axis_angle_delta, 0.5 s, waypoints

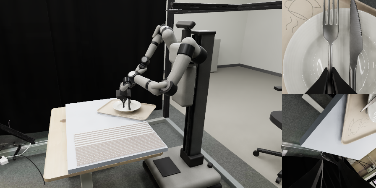R 263 -357 110, 54 5 -84, 60 68 43, 24. L 373 -155 68, -11 -40 -91, -97 25 1, 7. Camera 709 1176 627, -31 -89 -34, -94 33 0

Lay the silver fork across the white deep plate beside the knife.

right rotation: -0.44 -0.57 -0.69 0.1; gripper: 2.4
left position: 0.1 0.2 -1.8; rotation: 0.29 -0.96 0.02 0.2; gripper: 0.0
